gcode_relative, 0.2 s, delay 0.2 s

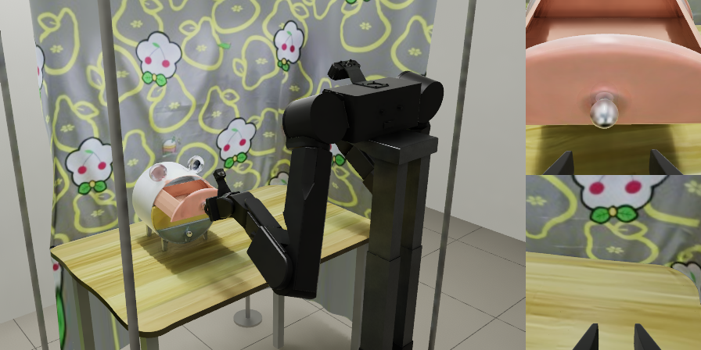R 465 -211 295, 91 9 -40, 10 -100 0, 20. L 346 263 205, 91 -11 -40, -12 -99 0, 41. Camera -940 1160 878, 72 -61 -34, -65 -76 0

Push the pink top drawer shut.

T1 G91 G1 X0.0 Y0.0 Z0.0 A0.0 B0.0 C0.0 S22.2
T2 G91 G1 X26.2 Y1.4 Z2.2 A0.0 B-0.2 C0.1 S42.0
